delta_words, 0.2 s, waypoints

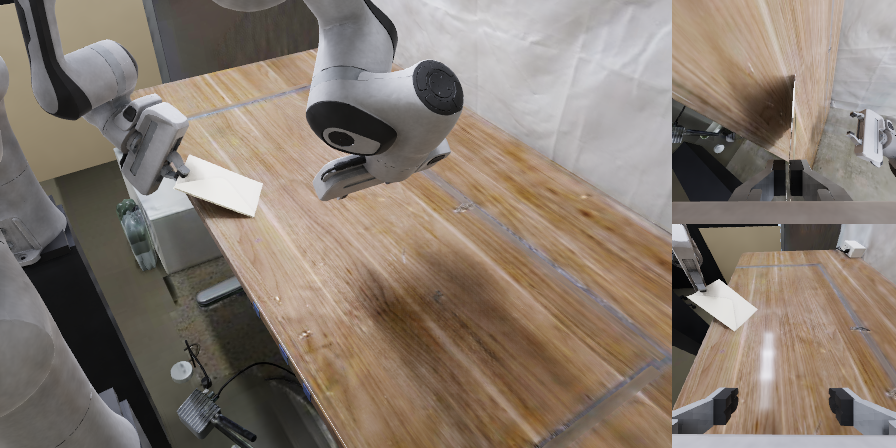R 50 503 660, -24 85 47, 89 0 45, 77. L -300 582 797, 75 48 -45, 53 -85 -3, 3. Camera 648, 0 67 75, 100 0 0

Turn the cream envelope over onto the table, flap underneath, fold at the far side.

R right 0 open 1 L right 8 up 19 tipleft 1 close 3
